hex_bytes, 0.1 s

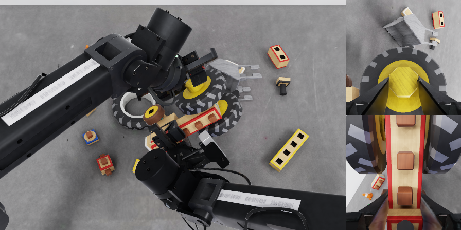R 17 588 315, 1 37 93, 56 77 -31, 31. L 43 501 378, 47 77 43, 82 -56 11, 34. Camera 716, 1 86 51, 100 -1 0

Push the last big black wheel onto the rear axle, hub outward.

8057CA7F680F8067FEFFF7B07FB81C80B7C7800FFF
